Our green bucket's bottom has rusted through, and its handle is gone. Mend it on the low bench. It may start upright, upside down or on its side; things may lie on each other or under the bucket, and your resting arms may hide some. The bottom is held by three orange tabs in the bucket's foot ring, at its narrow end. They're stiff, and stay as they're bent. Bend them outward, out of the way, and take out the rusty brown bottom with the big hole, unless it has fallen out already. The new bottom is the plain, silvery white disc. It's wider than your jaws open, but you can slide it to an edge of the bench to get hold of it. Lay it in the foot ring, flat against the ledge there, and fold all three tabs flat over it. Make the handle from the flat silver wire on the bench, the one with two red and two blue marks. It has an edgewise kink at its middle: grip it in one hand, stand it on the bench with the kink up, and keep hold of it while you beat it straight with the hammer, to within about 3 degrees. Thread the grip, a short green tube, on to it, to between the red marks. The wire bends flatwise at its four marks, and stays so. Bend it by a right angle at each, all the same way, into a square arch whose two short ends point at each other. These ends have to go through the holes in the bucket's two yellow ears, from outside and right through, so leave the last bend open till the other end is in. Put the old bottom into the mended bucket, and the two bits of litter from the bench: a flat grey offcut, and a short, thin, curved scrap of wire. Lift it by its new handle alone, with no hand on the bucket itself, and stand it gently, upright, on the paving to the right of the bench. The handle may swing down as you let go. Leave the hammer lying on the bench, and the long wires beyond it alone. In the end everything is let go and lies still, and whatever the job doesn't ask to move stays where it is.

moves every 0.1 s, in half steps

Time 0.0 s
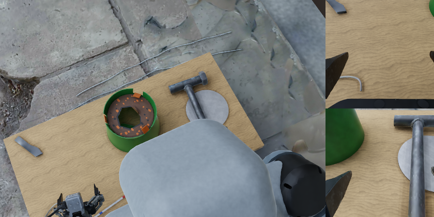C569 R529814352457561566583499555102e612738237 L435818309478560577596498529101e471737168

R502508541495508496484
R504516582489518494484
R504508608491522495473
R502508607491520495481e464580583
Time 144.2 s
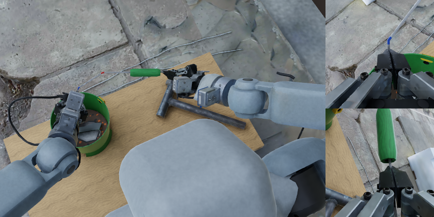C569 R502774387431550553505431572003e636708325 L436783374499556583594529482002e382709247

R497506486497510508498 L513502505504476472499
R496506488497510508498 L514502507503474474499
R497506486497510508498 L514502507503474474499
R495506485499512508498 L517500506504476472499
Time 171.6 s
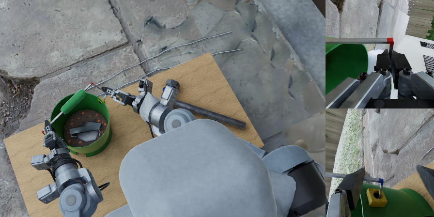C569 R458805385424540551553584514070e592767301 L415785353456531584469407519003e456763198

R502492494496504505500 L499504497
R493498489489506513500 L499504497
R492504487484508514500 L499506497
R491504488484510514500 L499506497e491496497
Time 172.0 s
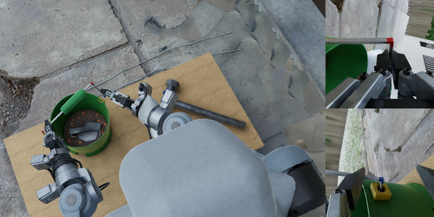C569 R456805382423538551547588505070e591768298 L415785353456531584469407518003e456763198

R498500495491506507500 L499506497e491496497
R498500495493504508500 L501504498
R495498496490506509500 L501504498
R496500494490506509500 L499506497
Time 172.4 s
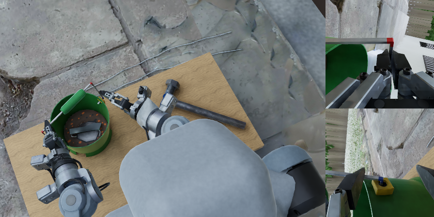C569 R455805380423538551543590498070e589769295 L415785353456531584469407518003e455763198

R496500494490506509500 L501506498
R496500494490508509500 L501506498
R496500494490506509500 L501506498
R497500497494502506500 L501506498
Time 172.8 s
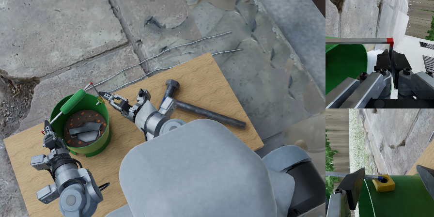C569 R454806378423536552537592490070e587770292 L415785353456531584469407518003e455763198

L501506498
L501506498
L500506500
L500504500
hold
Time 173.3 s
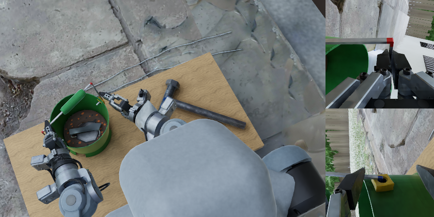C569 R454806378422537551536593489070e587770292 L415785353456531584469407519003e455763198

R499496502
R499496502
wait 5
R525470490
R552442479
R529420468499498502495
R490410462499496504495
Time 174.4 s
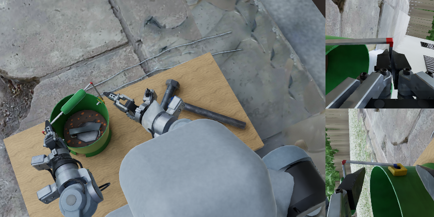C569 R458794373421536550535593488068e594768289 L415786353456532584469407519003e455763198

R458412451494486511491
R444426444488478515494
R444450454489478513490
R445468463489480513493
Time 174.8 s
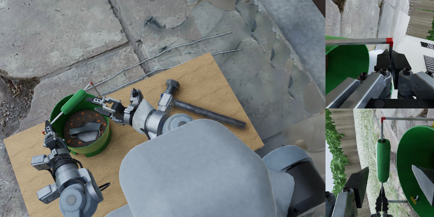C569 R447780362411531534528595486058e591769292 L415786353456532584469407519003e455763198

R450482467490482511495
R449502488496492505493
R449514505500498500494
R457520508498500499495
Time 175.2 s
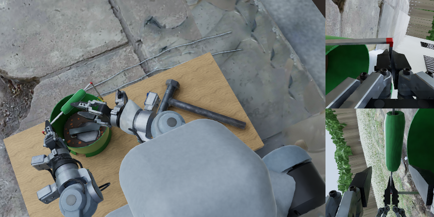C569 R437779358408528527524596484051e584771294 L415786353456532584469407519003e455763198

R467518509
R478516507
R484512509501502498491e495496532
R487512512501502498491e499494538
